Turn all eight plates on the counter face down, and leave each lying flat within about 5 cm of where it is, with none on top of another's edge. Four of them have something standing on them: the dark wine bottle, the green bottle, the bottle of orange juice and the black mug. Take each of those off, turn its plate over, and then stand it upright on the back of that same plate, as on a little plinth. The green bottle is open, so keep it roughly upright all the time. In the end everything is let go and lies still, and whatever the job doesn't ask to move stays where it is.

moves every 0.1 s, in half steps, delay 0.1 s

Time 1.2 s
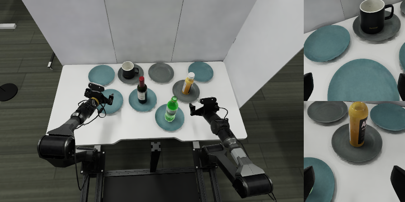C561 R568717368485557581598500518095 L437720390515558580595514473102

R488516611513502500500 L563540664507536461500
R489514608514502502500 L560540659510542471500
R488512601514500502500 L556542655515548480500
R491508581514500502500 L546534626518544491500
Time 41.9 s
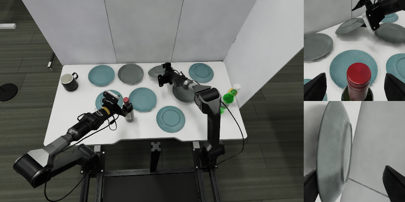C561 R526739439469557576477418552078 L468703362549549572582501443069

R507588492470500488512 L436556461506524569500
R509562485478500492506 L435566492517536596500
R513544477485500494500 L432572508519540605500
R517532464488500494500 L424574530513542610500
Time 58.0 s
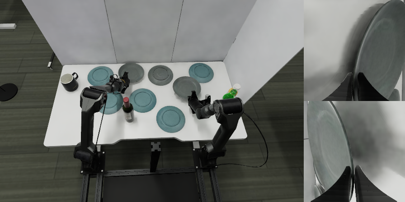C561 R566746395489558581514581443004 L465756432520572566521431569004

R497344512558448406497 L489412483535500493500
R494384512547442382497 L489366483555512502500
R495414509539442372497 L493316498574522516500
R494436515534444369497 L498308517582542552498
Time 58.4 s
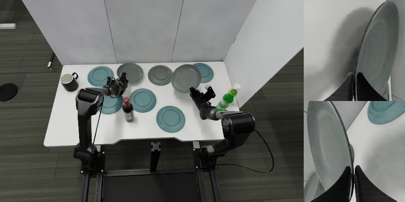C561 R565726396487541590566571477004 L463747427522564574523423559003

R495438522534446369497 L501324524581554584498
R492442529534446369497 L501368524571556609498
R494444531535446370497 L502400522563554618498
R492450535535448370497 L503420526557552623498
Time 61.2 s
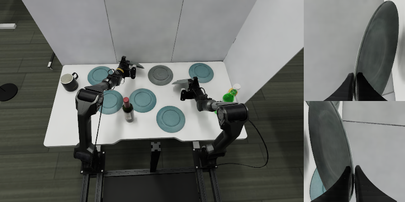C561 R562724410485535592493406534004 L468723446526535590489594467003

L502496499
hold
hold
hold
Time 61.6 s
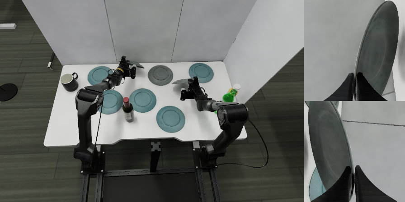C561 R562724410485535593493406534004 L468723446526534590489594467003

R500512500 L500508503
R500524503 L501518507
R500528503 L502524506
R500534500 L502528503
R502528493493498498514 L500524497494502499514
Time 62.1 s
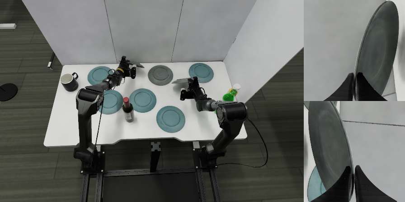C561 R562724411485533593494405532004 L468723447526533591490594468003

R501522489490498497509 L498516494491500502510
R505532473483500495523 L495526478484500502524
R508546458476500496516 L490538465479502506517
R512566447469500494528 L487560452471502508529
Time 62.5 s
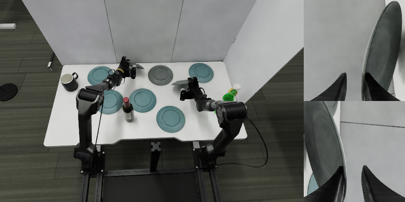C561 R561725410484533593493406533025 L468723446526534590490594467024

R512584442463500491520 L485582446465500510520
R512596447460500491527 L486598450460500511528
R510604451460500491518 L487606454460500511519
R509604463461500493525 L490606465463500511526
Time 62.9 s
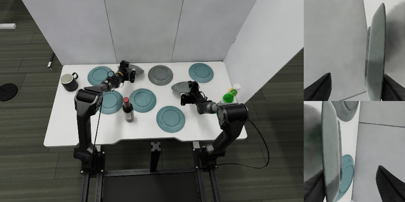C561 R562733404485546588491411545062 L467731440525546585486589456061

R508610468461500493517 L492612471463500511517
R507602477465500492519 L494608479465500510520
R506588485469500494512 L496594485469500509512
R510564477478500495506 L494568477477500506506
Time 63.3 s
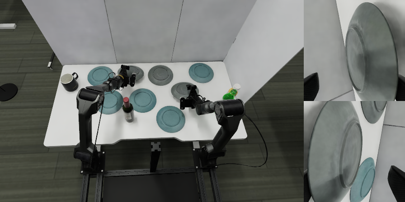C561 R562745401486559580488419557091 L466743437523559578483581444090

R511546463483500495500 L490550462484500505500
R512534450485500497500 L486538450485500504500
R514530440485500497500 L484530444485502504500
R514502443488500497500 L486498450490500503500
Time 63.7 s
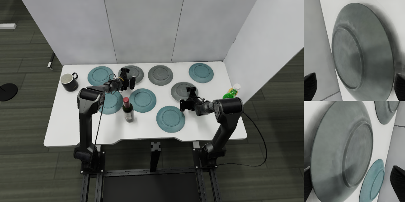C561 R563749398486563577488422561094 L465748433521564574482577439093

R513480449489500496500 L488474456491500502500
R514480453488520520500 L457470452496494501500
R514494453486538544500 L428476445499488498500
R516502446485556571500 L389484434502478496500
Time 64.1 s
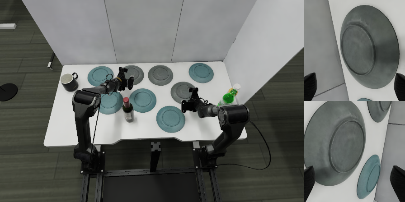C561 R564742393486561578495421561094 L461739428521562576483579441093

R519496447486568585500 L368482433505470493500
R522482444489572593500 L357484435506458482500
R525476445492572596500 L354486437508450471500
R527468438493570597500 L353494440508438453505
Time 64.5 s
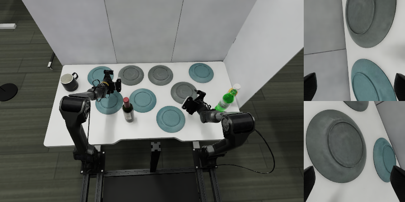C561 R565736387486556582551433554094 L440732420510555583499583445093

R529462431496568598500 L356500441511430440505
R535456419498560591500 L370506445513426429500
R538458409497554584500 L381510449513426423500
R544468407498542562500 L389514453517426418500
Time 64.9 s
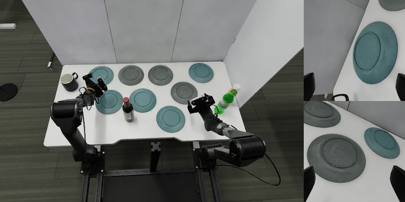C561 R569723378489544589593472525094 L417729412492546589545581462097

R546478407499534544500 L393518455520428415500
R569492407497538525505 L397522459523430413500
R588502408494546515505 L397526464525432412500
R617524428480560511500 L399538473523436413500
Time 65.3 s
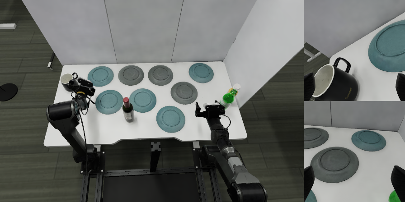C561 R579712365500532595600495502097 L398726408474539589584554501097

R634542447470570511500 L399550478521440414500
R614548473467556510500 L414552489517452428500
R586544493472540512500 L429548497512464442500
R544540501477520510500 L462540500504482466500
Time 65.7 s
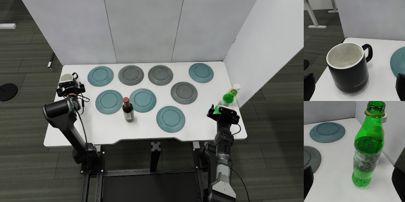C561 R599714358531540586594498467098 L381729406462538584592511537097

R520530499485508507500 L488536497496494482500
R506522498490502503500 L502534493491500492500
R502520496491500505500 L505534493491502495500
R500520497491500505500 L505534493489502496500
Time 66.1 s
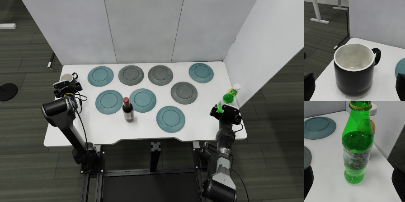C561 R602715358535545583592499462098 L378730406460538583590501543097

R500520497490500503500 L505534493489502496500
R499520496491500502500 L504528492492500496500
R499514496493500501500 L502520493492500496500
R498510497 L502514496
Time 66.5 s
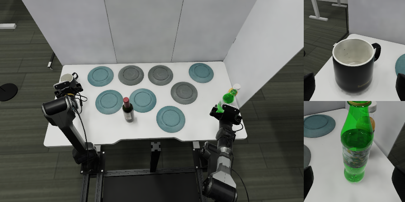C561 R603717358534547581592499461098 L378732406461541583591501542097

R498508497 L502508496
R499506498
hold
hold
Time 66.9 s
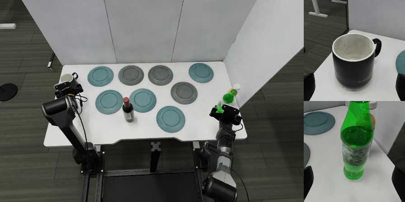C561 R602718358534548581592499462098 L378734405462543582591501542097

hold
hold
R516514533 L482512532
R534528565501502502500 L467524564503498500500
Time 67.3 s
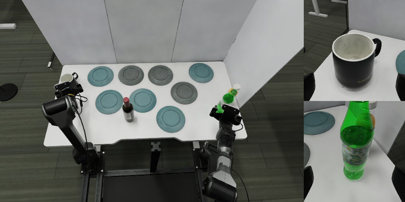C561 R603718358534549580592499461098 L378734406462543582591501542097

R549532594504504499500 L453536588
R554526607510502497500 L450542595
R547510595512500496485 L458540579
R535500577511498494485 L467538562
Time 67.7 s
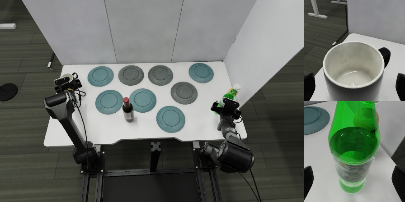C561 R610727371535553578592499460095 L371740420461542582591501542097

R522492544509500495471 L480528533
R514488524508502497478 L490520516
R507488512506502498471 L495510504500500500486
R507488509506502498481 L497502502501500502486
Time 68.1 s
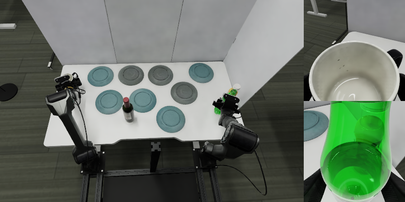C561 R612729378534551579592499460062 L369746425461544581591501542095

R506480508503500498485 L495496504501500502480
R506470508503500498485 L495494504503500500484
R505446506503500498485 L497484505503500500484
R502424503505500496490 L495476504503500500484
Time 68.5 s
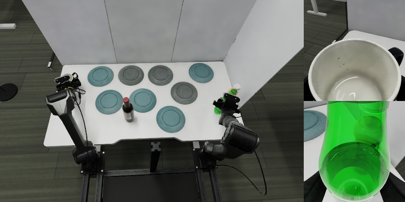C561 R613729378534553578592500460060 L369746425462544581591501542088

R475416504509490495490 L497454502
R452412510515482493490 L497430500
R419418511518472494490 L541418513504508502490
R399424508518464494490 L582408529509516505490
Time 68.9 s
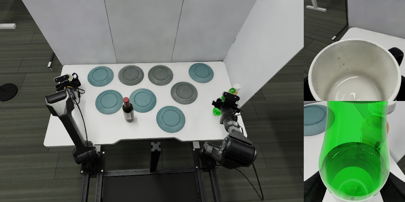C561 R607724375528557577594499466060 L369745424463548579590500543088

R386434504519458495490 L628410546512526506490
R382446499518456496490 L660418557515534506490
R378454494516454498490 L671432556514538504490
R378458494516452500490 L670442554514538504490
